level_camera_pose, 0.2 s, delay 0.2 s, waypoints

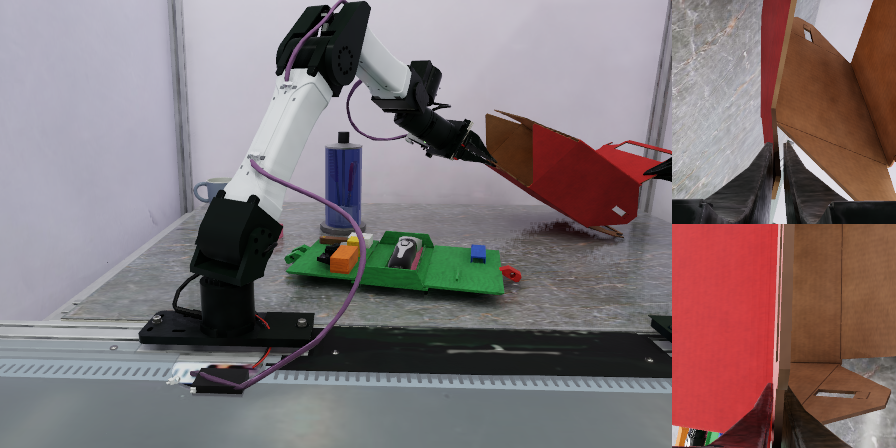R 598 156 945, -61 22 76, 44 89 10, 2. L 295 142 980, 82 50 27, 48 -86 16, 4. Camera 300, 0 26 96, 100 0 0
R650539486439522576544589510002 L574535495582550527548414516004

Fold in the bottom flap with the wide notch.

R645540486436523573539592506000 L579534492585547523545412512000
